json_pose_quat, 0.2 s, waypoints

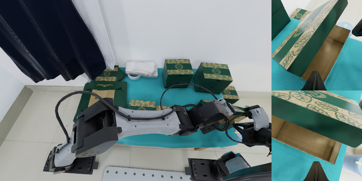R 160 -393 97, 60 20 -78, 30 -95 -1, 0. L 194 -288 116, 39 -71 -58, -90 -43 -8, 0. Camera -22 6 623, 55 5 -83, 5 -100 -3
{"right": {"position": [0.160, -0.393, 0.097], "rotation": [0.054, -0.932, -0.144, -0.329], "gripper": 0.000}, "left": {"position": [0.194, -0.288, 0.116], "rotation": [0.214, 0.743, -0.491, 0.402], "gripper": 0.000}}

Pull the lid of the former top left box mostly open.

{"right": {"position": [0.166, -0.396, 0.096], "rotation": [0.059, -0.934, -0.144, -0.321]}, "left": {"position": [0.199, -0.301, 0.075], "rotation": [0.203, 0.747, -0.503, 0.385]}}
